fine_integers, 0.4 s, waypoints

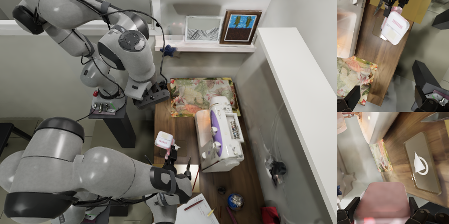R 382 -87 148, 5 91 -42, -32 -38 -87, 81. L 302 56 404, 7 11 -99, -93 -36 -11, 88. Camera 376 -380 1064, -1 50 -86, 100 1 0
38165,-8683,14839,-19735,3558,1533,8119,30153,5606,40413,-24919,16941,11,8836

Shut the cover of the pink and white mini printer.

34249,-11880,16597,-20279,645,4670,4140,29712,2979,35946,-23431,12823,-3542,8838
